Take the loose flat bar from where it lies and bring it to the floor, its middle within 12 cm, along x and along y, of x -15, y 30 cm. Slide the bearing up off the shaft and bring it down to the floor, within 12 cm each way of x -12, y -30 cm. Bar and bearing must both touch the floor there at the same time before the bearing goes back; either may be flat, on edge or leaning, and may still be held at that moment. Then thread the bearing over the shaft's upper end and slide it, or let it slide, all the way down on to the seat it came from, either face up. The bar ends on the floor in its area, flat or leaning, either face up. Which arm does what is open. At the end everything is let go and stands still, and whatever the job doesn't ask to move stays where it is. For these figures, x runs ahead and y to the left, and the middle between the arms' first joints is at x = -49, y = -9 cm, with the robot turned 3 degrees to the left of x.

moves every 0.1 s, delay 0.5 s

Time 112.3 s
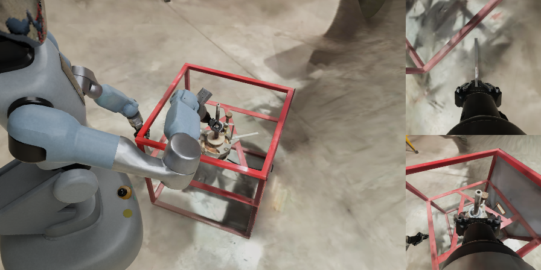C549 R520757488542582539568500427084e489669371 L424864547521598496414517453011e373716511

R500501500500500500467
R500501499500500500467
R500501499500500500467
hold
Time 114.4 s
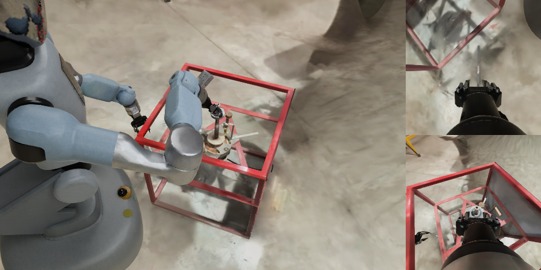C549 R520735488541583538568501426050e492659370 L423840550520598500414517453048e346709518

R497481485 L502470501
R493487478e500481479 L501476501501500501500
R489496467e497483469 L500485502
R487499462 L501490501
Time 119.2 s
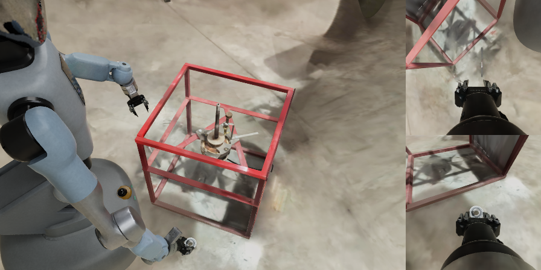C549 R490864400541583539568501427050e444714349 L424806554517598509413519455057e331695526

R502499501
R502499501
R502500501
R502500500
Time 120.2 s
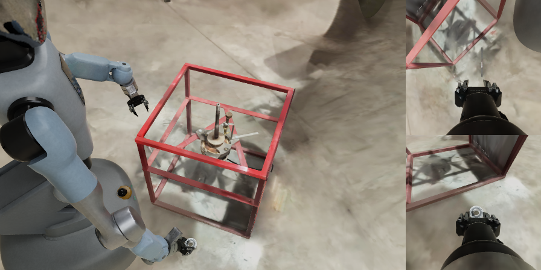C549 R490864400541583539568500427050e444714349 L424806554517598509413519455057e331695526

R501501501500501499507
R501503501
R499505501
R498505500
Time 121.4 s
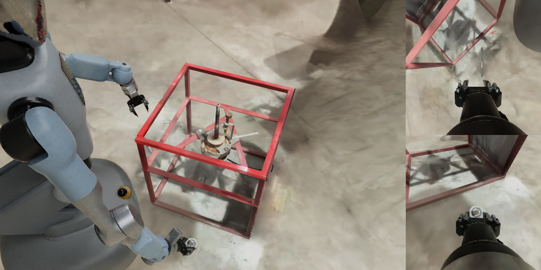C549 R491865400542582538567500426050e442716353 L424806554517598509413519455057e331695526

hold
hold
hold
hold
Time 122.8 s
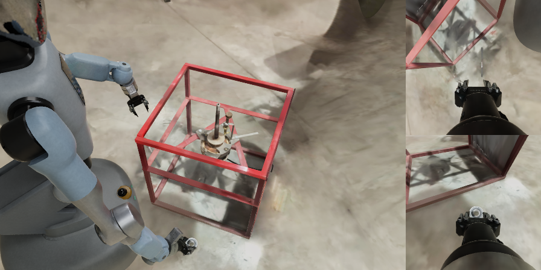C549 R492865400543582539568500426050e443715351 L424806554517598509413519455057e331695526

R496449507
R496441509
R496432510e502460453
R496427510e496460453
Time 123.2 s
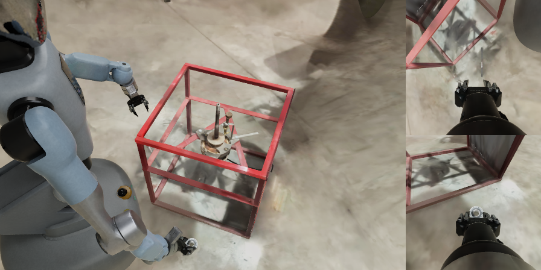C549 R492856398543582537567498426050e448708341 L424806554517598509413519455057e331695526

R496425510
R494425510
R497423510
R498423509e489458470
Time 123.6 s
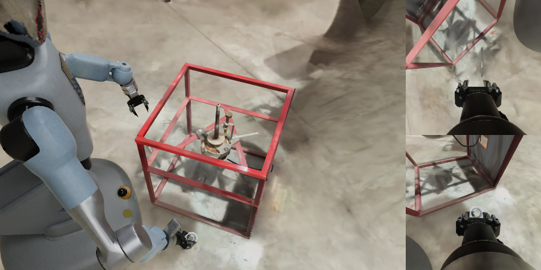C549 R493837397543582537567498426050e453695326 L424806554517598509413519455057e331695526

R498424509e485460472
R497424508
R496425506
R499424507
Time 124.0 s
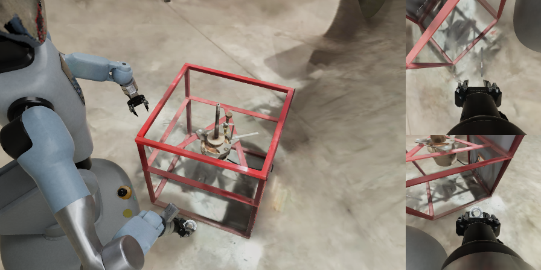C549 R492808397543582537567499426050e452678310 L424806554517598509413519455057e331695526

R500423510501498499490
R501423512
R505426520502496499490
R508429527502494499490
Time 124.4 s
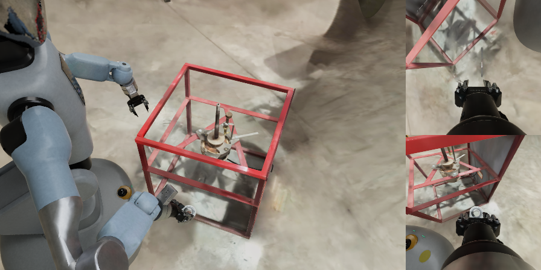C549 R492778398542582538567499426050e448660299 L424806554517598509413519455057e331695526

R512439535501493498490
R516448541501491497490
R518460553502490498490
R524467557501490498490e553513533
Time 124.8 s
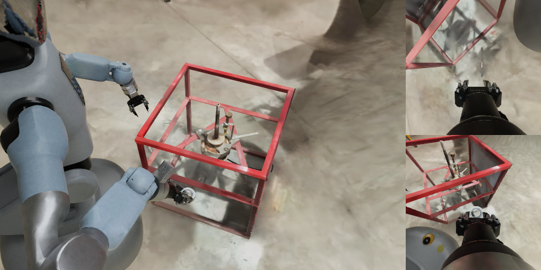C549 R492748401541583538568500427050e444645294 L424806554517598509413519455057e331695526

R525474563501493499490
R530476566499495498490e569487557
R531480569500499497490
R530488565500504498490
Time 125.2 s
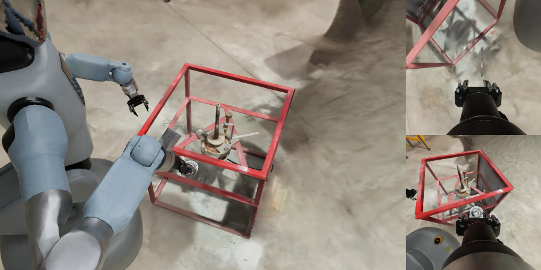C549 R495726415536583543576501435050e449645297 L424806554517598509413519455057e331695526

R525495565500507499490
R526496564501510499490e536494572
R523498556501509500490e526489565
R523497548500508499490
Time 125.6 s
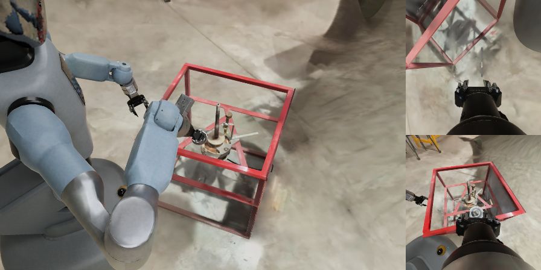C549 R503717442532582547582501443050e472648316 L424806554517598509413519455057e331695526

R520499538500507499490
R515499534500506499490
R513502523500505500490e505491530
R508505518e503489521
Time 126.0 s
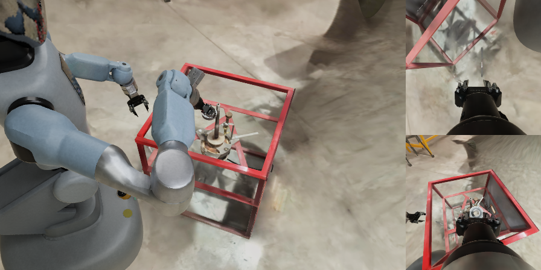C549 R512715469537582544576501435050e489648345 L424806554517598509413519455057e331695526

R509509507500502499490
R504511505
R501511502
R500511501e501496504
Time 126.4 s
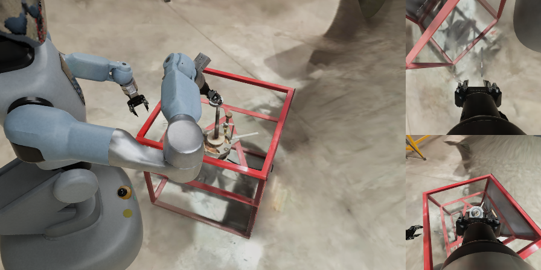C549 R518715487541582540570501428050e494647364 L424806554517598509413519455057e331695526

R500506500e501494503
hold
R501498501
hold
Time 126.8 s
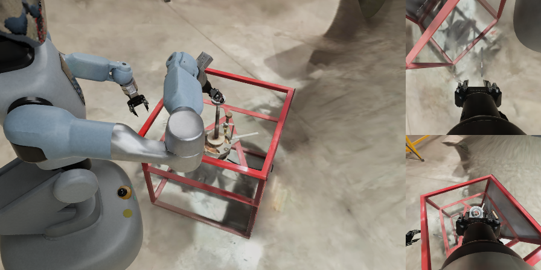C549 R520719489542582539568500427050e494645369 L424806554517598509413519455057e331695526

hold
R501500500
hold
R501503500
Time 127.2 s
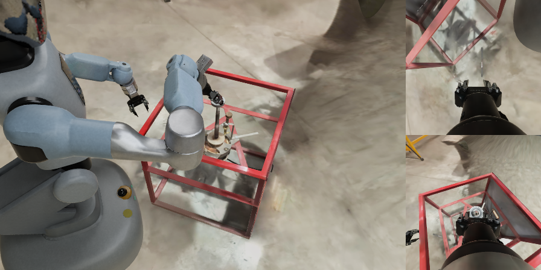C549 R520721489542582539568500427050e494644370 L424806554517598509413519455057e331695526

R501505500e500494503
R500507499e501494503
R501505500
R501505500
R500506500
R500508500
R499508500
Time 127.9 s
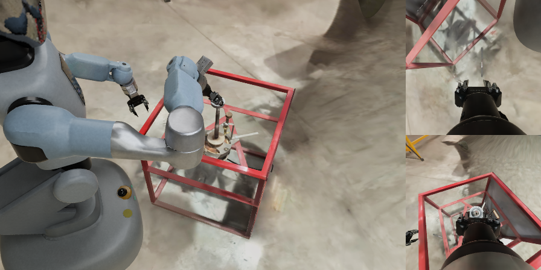C549 R520722489542582540568500427050e494644370 L424806554517598509413519455057e331695526

R499507500e500497503
R499507500e500496503
R501505499
R501503500
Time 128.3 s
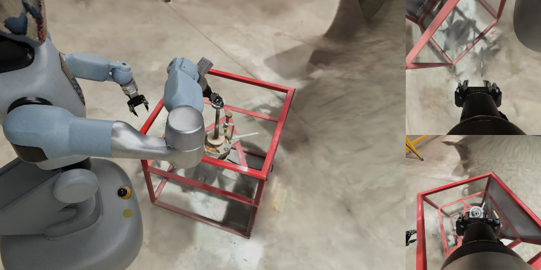C549 R520724489542582539568500427050e494643370 L424806554517598509413519455057e331695526

hold
hold
hold
hold
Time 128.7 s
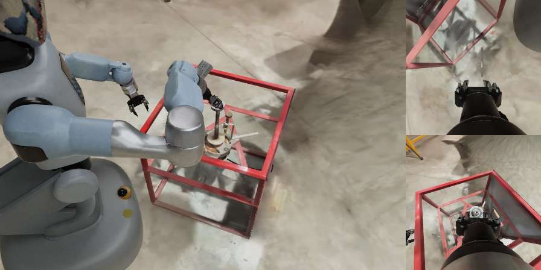C549 R520727489542582539568500427050e494643371 L424806554517598509413519455057e331695526

R499503500
R499504499
R499509499
R499513499
R499519498
R499522499
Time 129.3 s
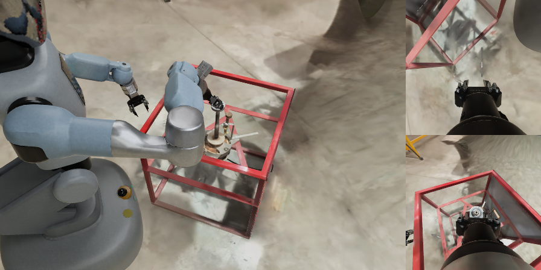C549 R520727489542582539568500427050e494643371 L424806554517598509413519455057e331695526

R499527499
R499531499
R500533498
R500533497
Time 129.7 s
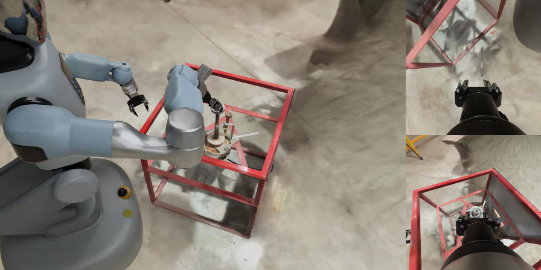C549 R520731489542581540568500427050e494645371 L424806554517598509413519455057e331695526

R500529498e496524502
R499525498e495523501
R499520499
R499516500
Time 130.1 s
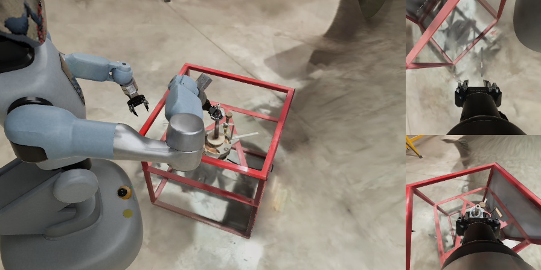C549 R520743489542581540568500427050e493652373 L424806554517598509413519455057e331695526

R500511500
R500507499
R500503500
hold
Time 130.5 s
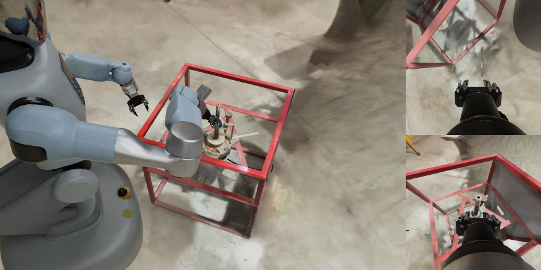C549 R520753488542582540568500427050e492658373 L424806554517598509413519455057e331695526

hold
hold
hold
R500500499500500500514
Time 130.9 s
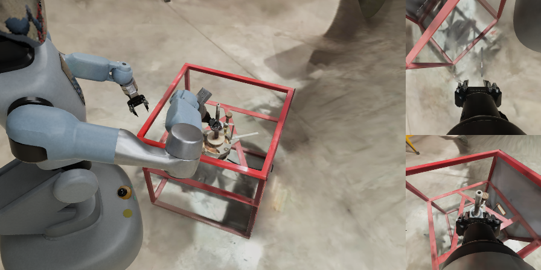C549 R520756488542582539568500427050e492660374 L424806554517598509413519455057e331695526

R500500499500500500512
R500500500500501500510
hold
hold
hold
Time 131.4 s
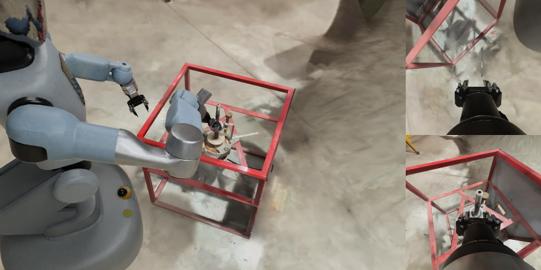C549 R520757488542582539568500427051e492661374 L424806554517598509413519455057e331695526

hold
R498498497
R497495496
R493489493500499500507
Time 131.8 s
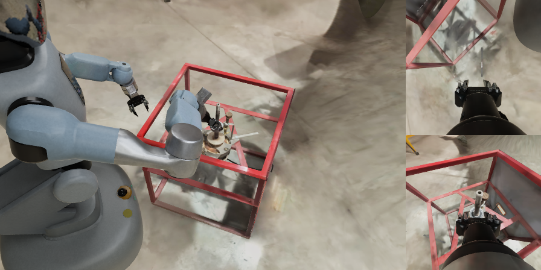C549 R520756488543581539568500427061e492661374 L424806554517598509413519455057e331695526

R491482491500499500507
R485475487500500499511
R480471484501500499508
R472468480502499499510e498495470
R469465475502499498507e496497466
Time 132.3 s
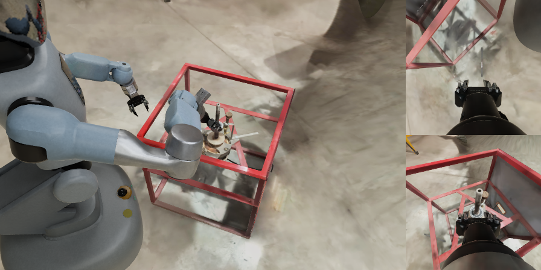C549 R518756487542582539568500426061e492660373 L424806554517598509413519455057e331695526

R462467473503498498506
R460470472504498497500
R465473474504499496500
R468478478503499497500
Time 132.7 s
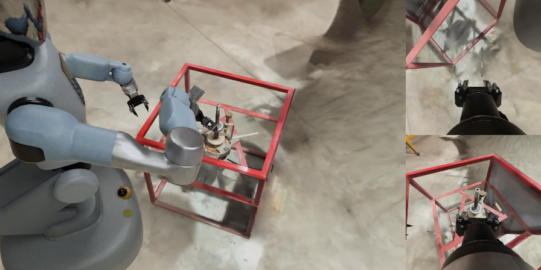C549 R512746480544581539567500426073e492657366 L424806554517598509413519455057e331695526

R475483483502498498500e494502481
R481485486502499498500e494502484
R486491490
R490495494
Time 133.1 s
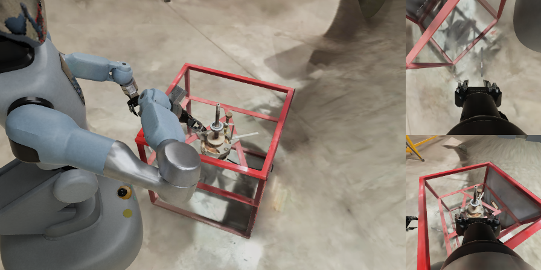C549 R500733468547577542567500426079e490655352 L424806554517598509413519455057e331695526

R496498496
R499500498
hold
hold
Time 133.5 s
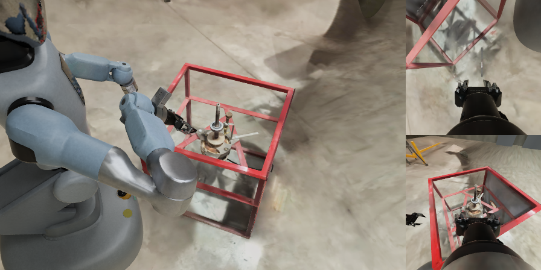C549 R490726461549574545568500426079e488655345 L424806554517598509413519455057e331695526

hold
hold
hold
hold
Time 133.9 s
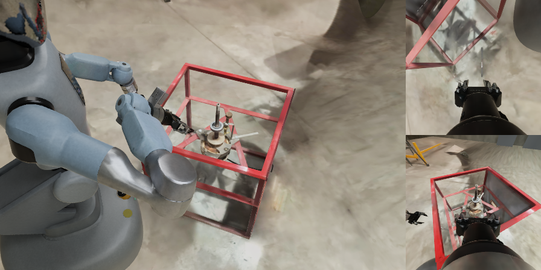C549 R489726460549574545568500426079e488655345 L424806554517598509413519455057e331695526

hold
hold
hold
hold
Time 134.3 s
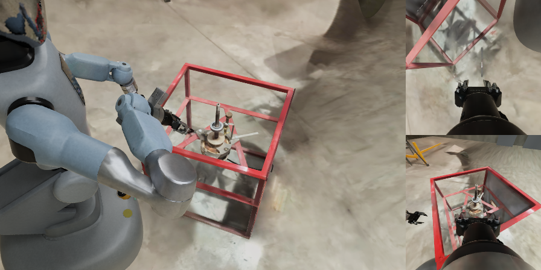C549 R489726460549574545568500426079e488655344 L424806554517598509413519455057e331695526

hold
hold
hold
hold
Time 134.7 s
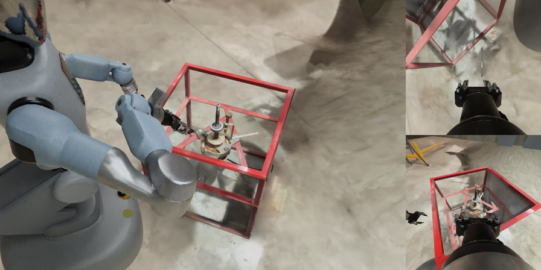C549 R489726460549574545568500426079e488655344 L424806554517598509413519455057e331695526

done
